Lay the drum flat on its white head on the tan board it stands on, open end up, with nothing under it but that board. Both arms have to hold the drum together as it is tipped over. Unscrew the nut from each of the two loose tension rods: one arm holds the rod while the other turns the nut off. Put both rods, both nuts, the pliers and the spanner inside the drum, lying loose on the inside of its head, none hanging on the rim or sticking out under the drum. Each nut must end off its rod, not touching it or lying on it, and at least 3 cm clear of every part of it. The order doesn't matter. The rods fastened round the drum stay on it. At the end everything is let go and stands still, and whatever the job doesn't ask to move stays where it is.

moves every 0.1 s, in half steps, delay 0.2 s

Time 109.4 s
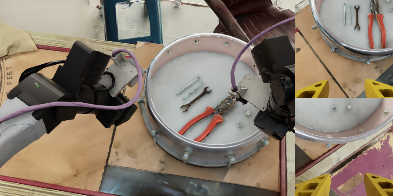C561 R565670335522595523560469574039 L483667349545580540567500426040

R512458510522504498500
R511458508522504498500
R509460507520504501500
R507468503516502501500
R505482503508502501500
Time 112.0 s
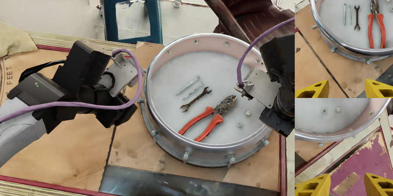C561 R566665337523592531560461570039 L483667349545580540567500426040

done
